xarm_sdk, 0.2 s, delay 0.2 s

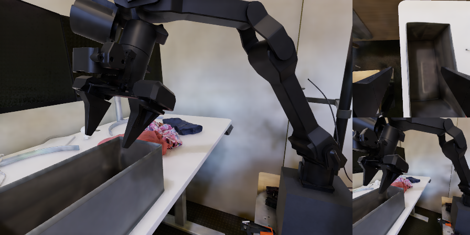R 364 330 200, 10 46 -88, 99 -8 7, 86. Camera 144 519 288, 43 -87 -23, -90 -44 -3
arm.set_servo_cartesian([364.1, 329.9, 199.6, 175.5, -27.6, 87.3])
arm.set_gripper_position(848)

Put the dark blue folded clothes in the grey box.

arm.set_servo_cartesian([471.9, 221.4, 176.4, 177.5, -28.3, 58.8])
arm.set_gripper_position(846)
